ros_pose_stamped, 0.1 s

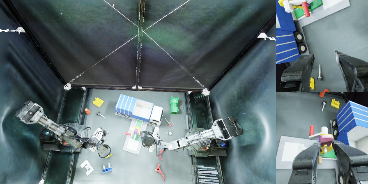R 8 -35 196, 41 78 -48, 90 -23 38, 20. L -5 190 161, 32 -52 -79, -73 40 -55, 40. Camera -218 11 1257, 44 -2 -90, 3 -100 3
right_pose: {position: {x: 0.0079, y: -0.0354, z: 0.1963}, orientation: {x: -0.620, y: -0.598, z: -0.483, w: 0.160}}
right_gripper: {position: 0.0197}
left_pose: {position: {x: -0.0050, y: 0.1895, z: 0.1615}, orientation: {x: -0.446, y: 0.835, z: -0.321, w: 0.020}}
left_gripper: {position: 0.0402}

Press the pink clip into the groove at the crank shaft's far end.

right_pose: {position: {x: 0.0159, y: -0.0344, z: 0.1828}, orientation: {x: -0.614, y: -0.595, z: -0.493, w: 0.159}}
right_gripper: {position: 0.0127}
left_pose: {position: {x: -0.0050, y: 0.1895, z: 0.1614}, orientation: {x: -0.446, y: 0.836, z: -0.320, w: 0.020}}
left_gripper: {position: 0.0408}
